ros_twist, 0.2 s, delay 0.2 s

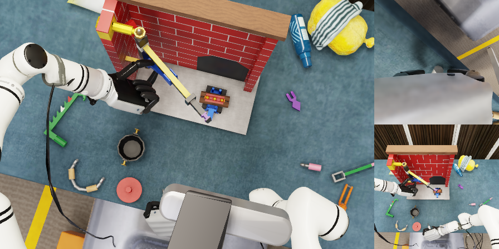R 201 42 13, 43 16 -89, -64 75 -18, 37, tips -13 71 129, -12 129 135, -17 90 80, -35 89 75, -54 94 72. L 498 121 285, 90 -41 -13, -30 -36 -88, 14, tips 20 76 128, 23 115 133, 24 86 78, 40 87 71, 58 93 65. Camera 195 -17 1360, 17 4 -98, 21 -98 0

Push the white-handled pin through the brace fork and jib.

right_twist: {linear: {x: 0.005, y: 0.000, z: -0.004}, angular: {x: 0.01, y: -0.01, z: 0.01}}
right_gripper: {position: 0.027}
right_thumb: {thumb_x: 0.000, thumb_y: 0.007, thumb_z: -0.001}
right_index: {index_x: 0.000, index_y: 0.000, index_z: 0.000}
right_middle: {middle_x: 0.000, middle_y: 0.000, middle_z: 0.000}
right_ring: {ring_x: 0.000, ring_y: 0.000, ring_z: 0.000}
right_little: {little_x: 0.000, little_y: 0.000, little_z: 0.000}
left_twist: {linear: {x: 0.000, y: 0.000, z: 0.000}, angular: {x: 0.00, y: 0.00, z: 0.00}}
left_gripper: {position: 0.000}
left_thumb: {thumb_x: 0.000, thumb_y: 0.000, thumb_z: 0.000}
left_index: {index_x: 0.000, index_y: 0.000, index_z: 0.000}
left_middle: {middle_x: 0.000, middle_y: 0.000, middle_z: 0.000}
left_ring: {ring_x: 0.000, ring_y: 0.000, ring_z: 0.000}
left_little: {little_x: 0.000, little_y: 0.000, little_z: 0.000}
